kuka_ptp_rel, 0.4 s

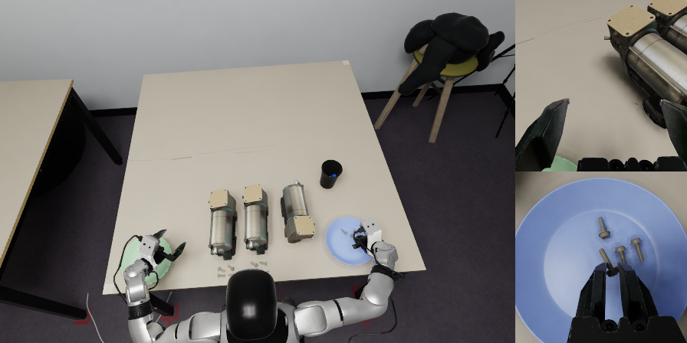R joints -23 -82 29 38 59 16 52, 276 -382 53, 58 22 -78, 34 -94 -2, 10. L joints 3 67 38 -7 -49 37 -53, 290 265 168, 76 -54 -35, -57 -82 2, 81. Camera -86 -8 1174, 52 -2 -85, -7 -100 -2

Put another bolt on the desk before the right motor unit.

R: PTP_REL {A1 0.24, A2 -0.09, A3 -0.07, A4 -0.29, A5 0.27, A6 -0.22, A7 -0.23}
R: GRIP(0.0)
L: GRIP(81.8)
